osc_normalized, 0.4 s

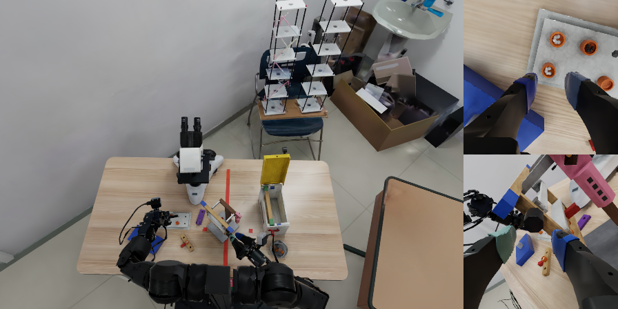R 216 -32 171, 67 74 -1, 53 -48 -70, 35. L 308 306 49, 27 7 -96, 24 -97 0, 26. Camera -104 -26 1325, 52 1 -85, 3 -100 1

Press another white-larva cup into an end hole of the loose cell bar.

[0.000, 0.000, 0.000, 0.000, 0.000, 0.000, 0.29, 0.002, 0.006, -0.096, 0.000, 0.000, 0.000, 0.47]
